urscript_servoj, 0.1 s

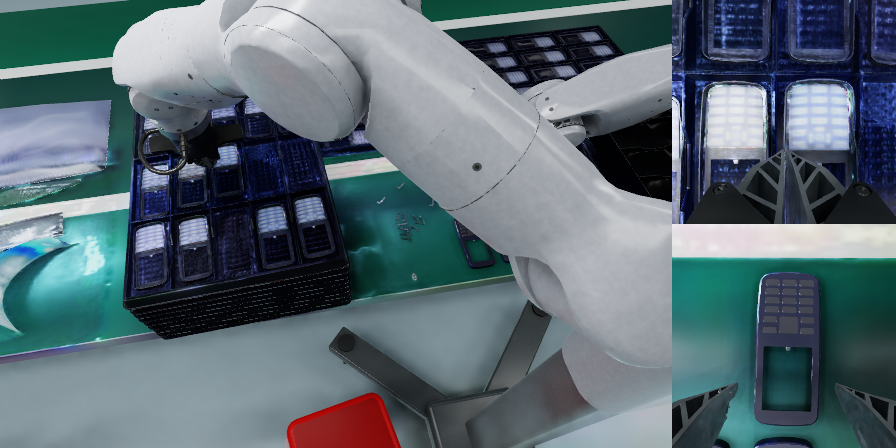R joints -2 -76 -28 -95 159 -1 -61, 393 25 38, 25 -1 -97, 0 -100 1, 65. L joints 134 45 -68 -65 -122 30 -36, 416 573 178, 26 1 -97, 3 -100 0, 1. Camera -125 440 762, 55 -9 -83, -17 -99 -1
servoj([-0.0359, -1.3352, -0.4901, -1.6500, 2.7791, -0.0124, -1.0652]) # right
rq_move(55) # right
servoj([2.3452, 0.7888, -1.1952, -1.1390, -2.1326, 0.5224, -0.6329]) # left
rq_move(251) # left

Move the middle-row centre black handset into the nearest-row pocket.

servoj([-0.0189, -1.3115, -0.4486, -1.6793, 2.7789, 0.0003, -1.1066]) # right
rq_move(50) # right
servoj([2.3174, 0.8016, -1.1812, -1.1455, -2.1260, 0.5370, -0.6462]) # left
rq_move(255) # left
